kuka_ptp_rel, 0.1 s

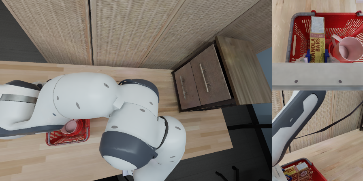R joints 33 34 34 -105 -31 96 35, 287 430 156, 1 -59 -81, -100 -2 0, 25. Camera 150 251 868, 28 -31 -91, -9 -95 30

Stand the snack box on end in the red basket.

PTP_REL {A1 0.07, A2 0.25, A3 -0.09, A4 0.02, A5 -0.11, A6 0.19, A7 0.10}
GRIP(21.1)
